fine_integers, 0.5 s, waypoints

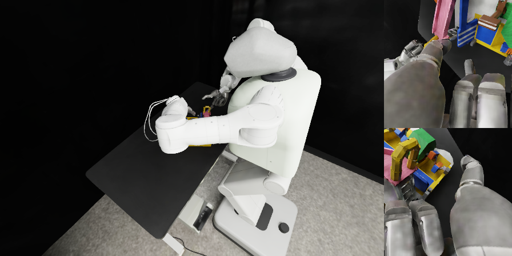R 387 -172 165, 41 89 -18, 36 2 93, 92, tips -62 -46 199, -62 -158 197, -24 -79 96, -4 -83 91, 16 -88 80. L 411 -17 193, -40 -40 -82, 90 -31 -29, 37, tips -46 72 198, -45 117 198, -25 76 100, -5 79 94, 14 83 85. Camera -22 656 935, 36 -57 -74, -84 -54 0
38689,-17211,16468,8698,21910,19640,9239,-6186,-4589,19865,-6232,-15806,19692,-2391,-7858,9610,-436,-8269,9051,1643,-8806,7974,41138,-1657,19341,23126,18003,-9104,3674,-4628,7151,19816,-4506,11658,19783,-2493,7647,9952,-474,7869,9417,1407,8250,8461

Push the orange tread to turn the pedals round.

38683,-17182,16456,8693,21911,19648,9473,-6174,-4626,19874,-6193,-15726,19718,-2391,-7859,9609,-426,-8254,9067,1633,-8821,7960,44452,7568,13852,17091,24727,-9790,3968,-4616,7179,19809,-4494,11621,19774,-2494,7648,9950,-477,7875,9410,1407,8250,8461
